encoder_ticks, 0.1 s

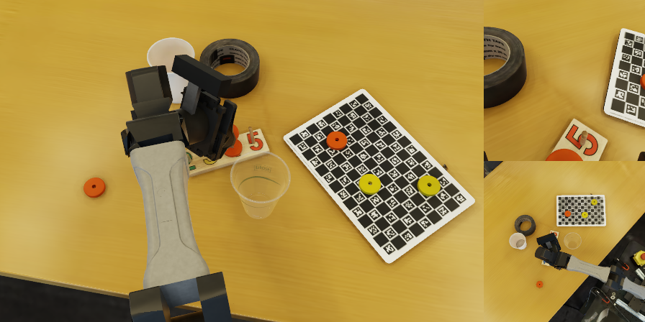R joints 16 143 135 -43 43 33, 592 72 65, 63 -53 -57, -58 -81 10, 33. Camera 142 6 755, 50 4 -86, 6 -100 -1
2235,3676,3581,1563,2538,2424,33

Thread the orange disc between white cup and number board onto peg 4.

2234,3680,3585,1559,2537,2419,0
